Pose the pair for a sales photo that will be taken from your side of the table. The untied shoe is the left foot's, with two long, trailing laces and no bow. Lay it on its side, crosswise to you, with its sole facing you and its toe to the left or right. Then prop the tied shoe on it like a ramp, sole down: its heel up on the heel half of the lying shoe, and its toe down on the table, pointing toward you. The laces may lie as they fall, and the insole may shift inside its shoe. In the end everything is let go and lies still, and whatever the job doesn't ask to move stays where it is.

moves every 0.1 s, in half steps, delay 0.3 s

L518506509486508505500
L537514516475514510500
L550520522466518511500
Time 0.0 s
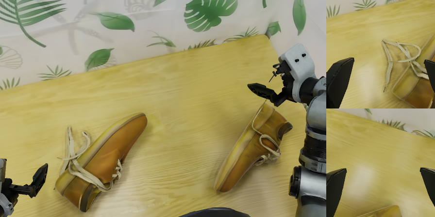C566 R557640335448559562578504562082e571631270 L430640281509559580599499490082e443634219

L556526522462520510500
L554528521461520514500
L551532518459518514500
L554534515459518514500
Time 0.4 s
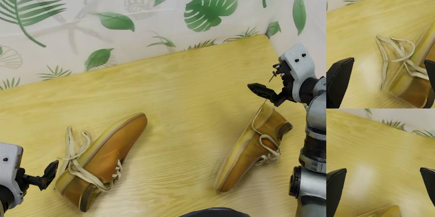C566 R557640335448559562578504562082e571631270 L438641285512571569598504479082e440628223

L563534511458520511500
L561540511457520513500
L551540510458518518500
L547542509459516520500
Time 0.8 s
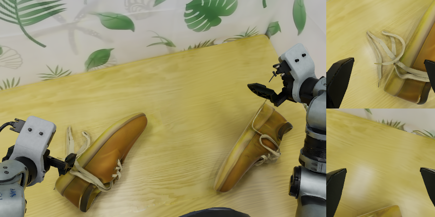C566 R557640335448559562578504562082e571631270 L447643290511585552593510465082e439615233

L547540509459516520500
L542532512463516523500
L538526514466514526500
L534522520470514527500
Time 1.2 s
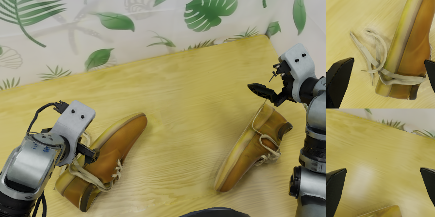C566 R557640335448559562578504562082e571631270 L457647293505595530586512450082e444606245

L531516523473514530500
L513506520486508521500
L509502519488506520500
L513498522489506518500e563476526
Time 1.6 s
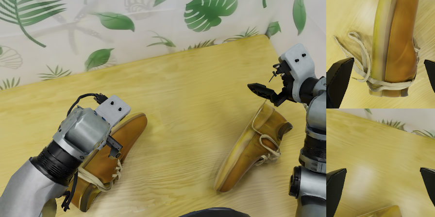C566 R557640335448559562578504562082e571631270 L467652296494599509577511437082e455601257

L522496527490510520500e576476527
L504496518496502514500
L505498514495502509500
L508494515497504510500
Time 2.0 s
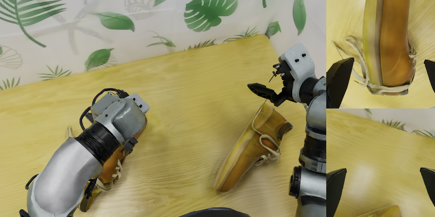C566 R557640335448559562578504562082e571631270 L471654299483598502570513430082e466598263

L511490520499506512500
L502486521501504513500
L504486522501504513500
L504486522501504513500
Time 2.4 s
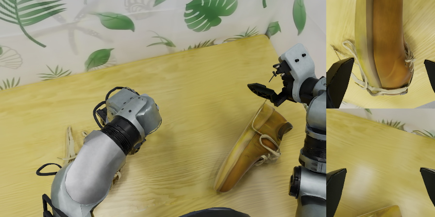C566 R557640335448559562578504562082e571631270 L474656299479598495568511428082e474599266

L501486521503502511500
L495484519506500510500
L492484514507500506500
L493486511505500505500
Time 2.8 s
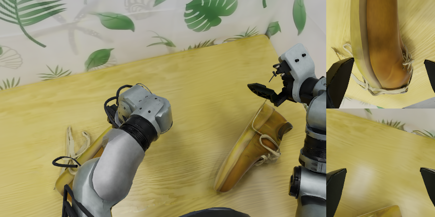C566 R557640335448559562578504562082e571631270 L477657300475596493565511425082e480600267

L493486511505500504500
L493486511507500504500
L493486511507500504500
L495488509505498504500
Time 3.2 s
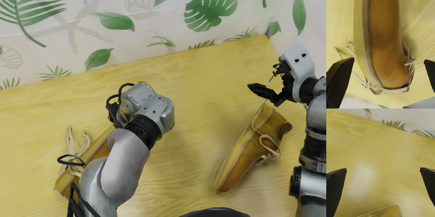C566 R557640335448559562578504562082e571631270 L476656301474596492564512424082e482600267

L500492506
L496494505
L498496501
hold
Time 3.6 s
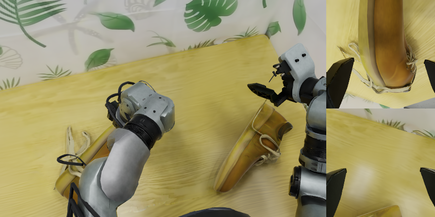C566 R557640335448559562578504562082e571631270 L476655302472596495565514425082e482600267

hold
hold
hold
L492502508493500494500
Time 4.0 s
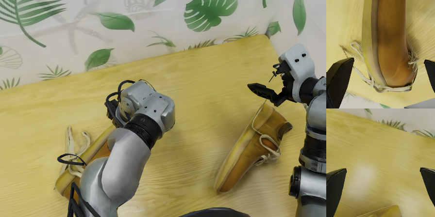C566 R557640335448559562578504562082e571631270 L476655302472596495564515425082e482600267

L483504516489502489500
L481532516493502494500
L487558503
L495550496
L503550497
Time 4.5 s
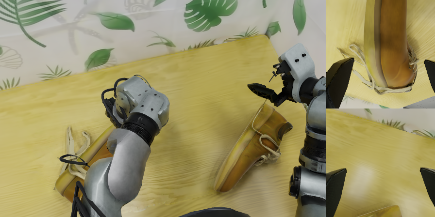C566 R557640335448559562578504562082e571631270 L474657304476597491565509424082e483604267

L505556495
L505544495
L503534497
L503534497
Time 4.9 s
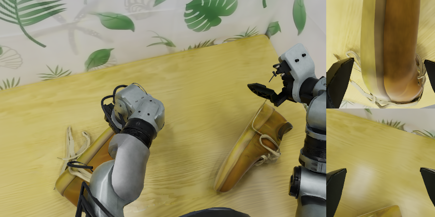C566 R557640335448559562578504562082e571631270 L473667303475596491564510424082e483610267

L504532495
L504520499
L502510499501500498460
L504508499499500498460
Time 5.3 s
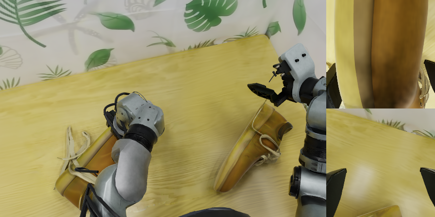C566 R557640335448559562578504562082e571631270 L473672302475596491565509424082e484614267

L505506495497500497460
L496504499499500502460
L497504497499502502460
L497504497499500502460
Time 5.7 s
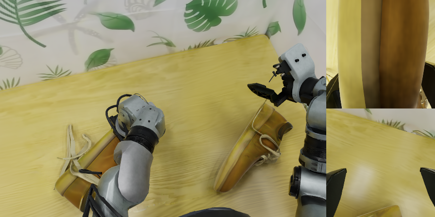C566 R557640335448559562578504562082e571631270 L474673302477597491565508425062e485615267

L496480499
L494454498
L499460498
L505480497
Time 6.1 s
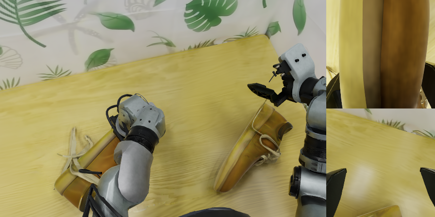C566 R557640335448559562578504562082e571631270 L474673302476597491565509424062e484614267

L509498498
L506496502
L506494502
L504496501
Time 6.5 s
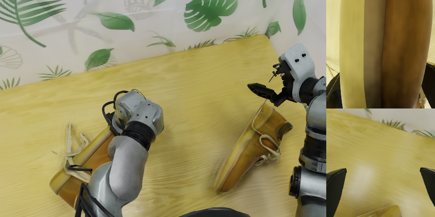C566 R557640335448559562578504562082e571631270 L473668302476597490565509424062e482610267

L504496501
L501496502
L501496502
hold
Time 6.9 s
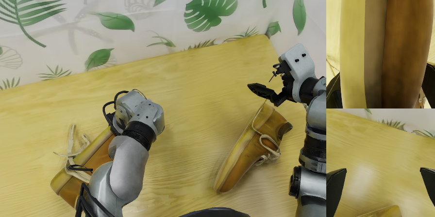C566 R557640335448559562578504562082e571631270 L473668302476597490565508424062e482610267

hold
hold
hold
L500498500500518500490
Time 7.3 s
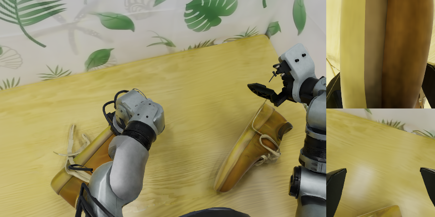C566 R557640335448559562578504562082e571631270 L473668302476597491565509424062e482609267

L498498501500534500490
L500500500498546499490
L509504498497548497490
L506502500497550497490
L504498501498550499490
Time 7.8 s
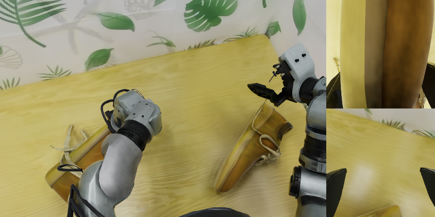C566 R557640335448559562578504562082e571631270 L472667303474597495553510416062e478606267

L501498502500550500490
L501500502500550500490
L501500502500550500490
L503500503500550500490
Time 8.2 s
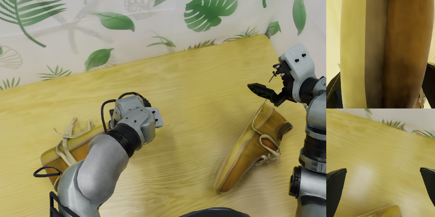C566 R557640335448559562578504562082e571631270 L472666303475597501528508404062e472602266

L503500503500550500490
L503500503500550500490
L503500503500550500490
L503500503500550500490e470500488
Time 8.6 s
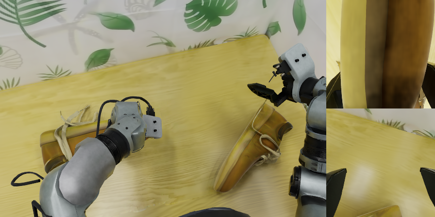C566 R557640335448559562578504562082e571631270 L471666303477597507501507400062e467599264

L504500501500550500490e471502486
L507500504501550498490
L514500504499552498490
L510502503499550498490
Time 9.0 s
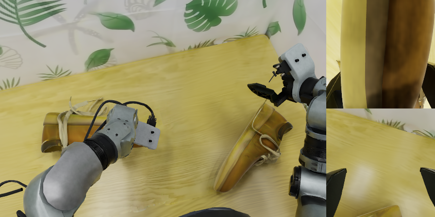C566 R557640335448559562578504562082e571631270 L469666303479597513473507404061e463598262

L504502501498548499490
L503498503501548498490
L505498504501548498490
L503498503501548498490
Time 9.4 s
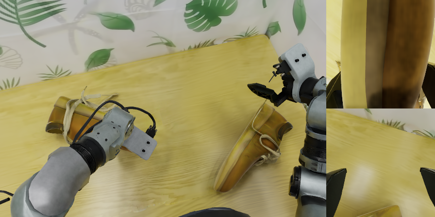C566 R557640335448559562578504562082e571631270 L470666304484597517447506416061e460597260

L505498504501550498490
L503498503501548498490
L503498503501548498490
L501498502501548498490
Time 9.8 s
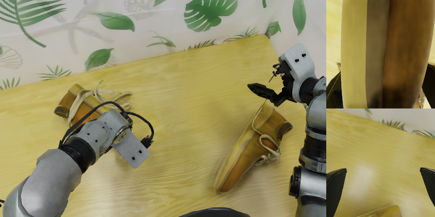C566 R557640335448559562578504562082e571631270 L470666304491597521425507434061e458597259

L500498500500546500490
L500500500500546500490e496512501
L502500499498546499490e498514501
L506498502501548496490
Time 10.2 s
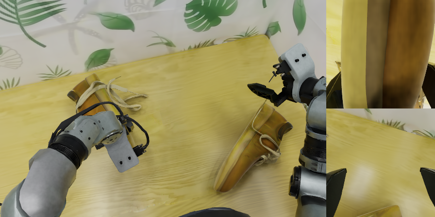C566 R557640335448559562578504562082e571631270 L470666305497597523409507459061e457598259

L505496504501530496490
L506500500501514498490
L510500501
L510500501
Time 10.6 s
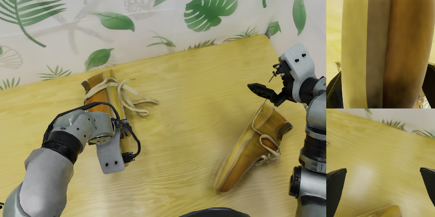C566 R557640335448559562578504562082e571631270 L469666305503597523402507483061e457599259

L510500503
L510500503
L508500500
L506500502
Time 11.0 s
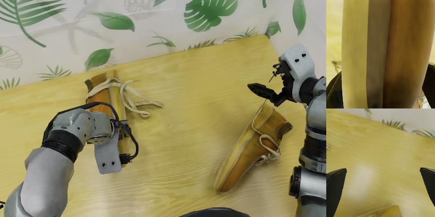C566 R557640335448559562578504562082e571631270 L469666305503597523401506485061e457599259

hold
hold
hold
hold
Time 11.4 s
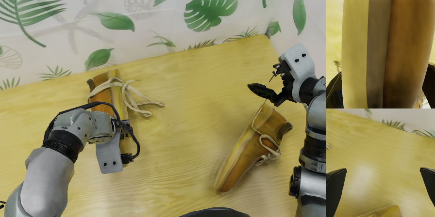C566 R557640335448559562578504562082e571631270 L470666305504597523401508485061e458599259

L500500500498516499490
L500500500498532499490
L497502497498544501490
L490500497499546504490
L490500499499546504490
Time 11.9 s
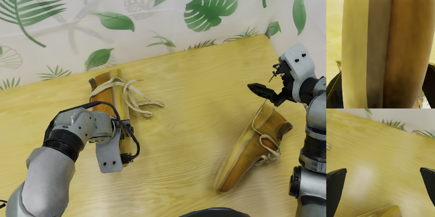C566 R557640335448559562578504562082e571631270 L471666306508597523401509493061e458599260

L490498499499546504490
L485498500501544504490
L483496502501544504490
L487498503503546505490
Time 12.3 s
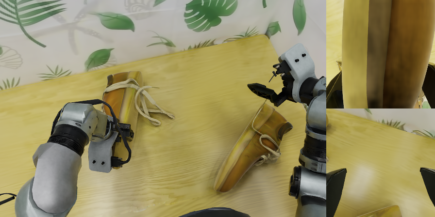C566 R557640335448559562578504562082e571631270 L471666305515597519403511521061e461600261

L489498501500548506490
L487498503502548507490
L487500501501548504490
L485500502503546505490
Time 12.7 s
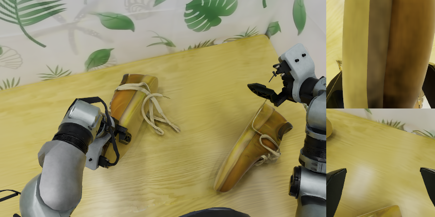C566 R557640335448559562578504562082e571631270 L471666306520597515412511546061e462599262

L487500503503546505490
L487504501501546504490
L488506499501546504490
L486504498500546506490
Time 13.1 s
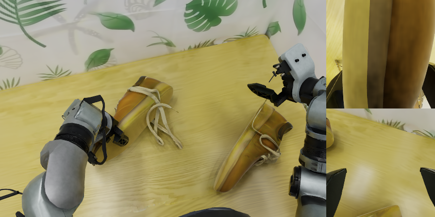C566 R557640335448559562578504562082e571631270 L470666306524597510429510570061e463600262

L485504500500546506490
L485504500501546504490
L485504500501546504490
L485506500501542504490
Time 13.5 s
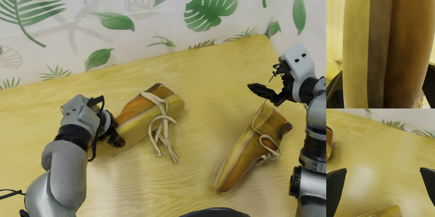C566 R557640335448559562578504562082e571631270 L470667306526597504451510587061e463603263

L487512501501536504490
L485510502503528505490
L487510503503516505490
L487510503501506504490
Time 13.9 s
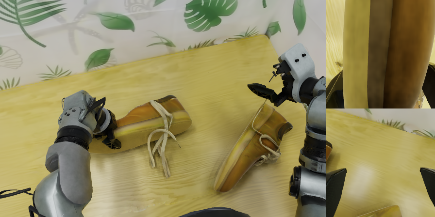C566 R557640335448559562578504562082e571631270 L470669306527596497476510596061e464607263

L489510501
L489506501
L490504499501498504522
L490506497499498504522
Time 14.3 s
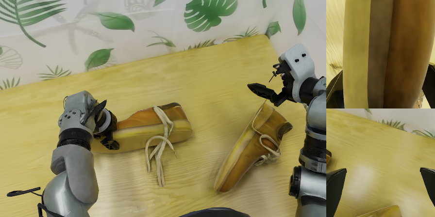C566 R557640335448559562578504562082e571631270 L470671306527596496483509598061e465611264

L490506497499498504517
L488502497
L491504495
L491504495
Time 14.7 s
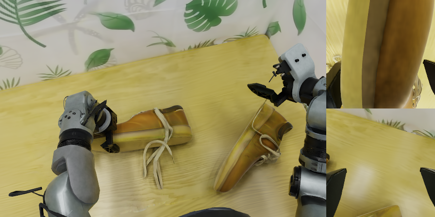C566 R557640335448559562578504562082e571631270 L470671307527596497483508598081e465612264

L490502499
L494502500
L497504497
L499504498
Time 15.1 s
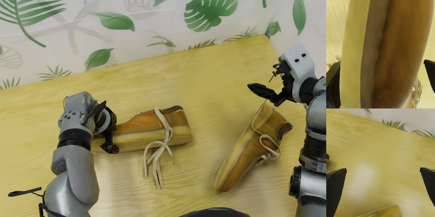C566 R557640335448559562578504562082e571631270 L469671306526597497483508598081e465612264

hold
hold
hold
hold
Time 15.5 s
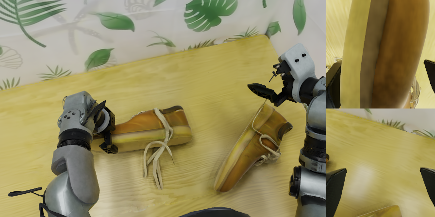C566 R557640335448559562578504562082e571631270 L468672306525597497482508598081e465612264

R509506490507494489461 L500470494
R517514482514488479461 L499440489
R517508484516486479475 L502446486
R514502485520484479493e532510465 L501452482
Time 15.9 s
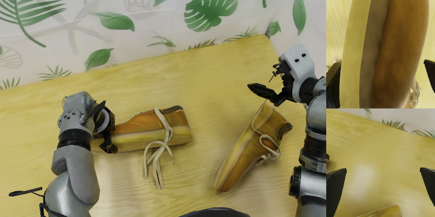C566 R557641334449560561578503563068e572632269 L468670306525597497483508598081e465609263

R517506482523482477500e536510458 L498440483
R511504482520484481500 L497444487
R509502484522482481500 L517452490500500492500
R522504481527482476500 L535450495505502483500
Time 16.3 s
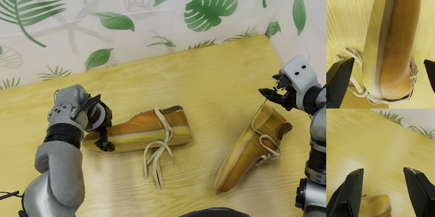C566 R562645330453562563572485568043e576635263 L468658305525597498482507598081e462600262

R527510476531480471500 L561458506510502470500
R527506476535478472500e527510439 L583476514515504459500
R527504476536478473500e525506438 L594486519517504453500
R523504475536478475500 L596486520518504451500
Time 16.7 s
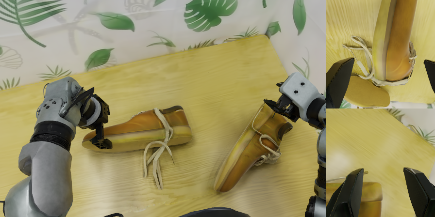C566 R565648326455561565560467573043e580637254 L471650304532595499483506598081e460594259

R523502477538478475500 L598484522519502451500
R527504476538478475500 L595480524519502451500
R530508475537478477500 L589472522518500451500
R532508474539480478500 L584464525518498451500
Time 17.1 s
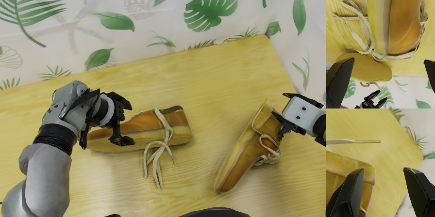C566 R570651321456556570542444571043e584639244 L486649307555583508485501599081e459595259

R533512472539480479500 L572448524516494450500
R533512470539480479500 L562438523516490450500
R531514469539480479500 L554430523514488450500
R534514468539480479500 L552428522514486450500
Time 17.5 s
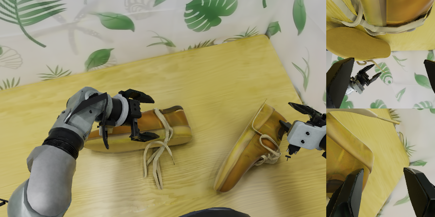C566 R575654317453546575524425561043e585639237 L498646311574565516482497598081e458599260

R534528466538480481500 L551428524516486450500
R535542462538480483500 L549426524516486450500
R530564458535480487500 L544426522515486452500
R529580454528480489500 L538426521515486452500
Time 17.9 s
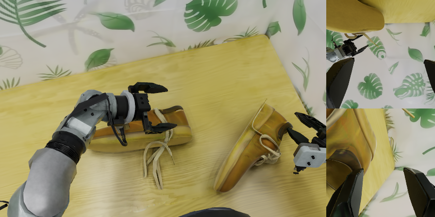C566 R580657313449533579507410542043e587637237 L506637314587542527473495596081e457601259

R524568459515486490500 L529442514512492464500
R518548465503492490500 L512438516508488465500
R510522478 L499430518505484460500
R508506492 L488422520502480453500
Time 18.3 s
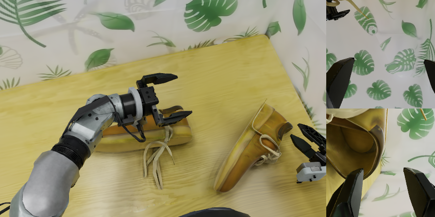C566 R583665309442520579497402522043e589633244 L511629318591520537463496593081e456604259

R509500496 L484420522503478451500
R509498496 L484418522505478452500
R509498496e508486500 L482418522507478452500
R509498498e508486502 L480416521509478453500
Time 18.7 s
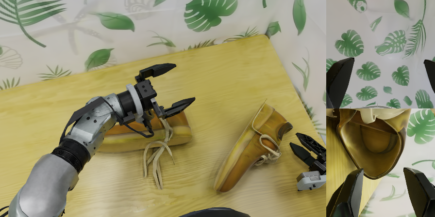C566 R583668307440521577494403522043e589632246 L509620322588500548452504588081e455606258

L475416522509476453500
R501504498 L466422520507476452500
L458428516504476454500
L446438514500476454500
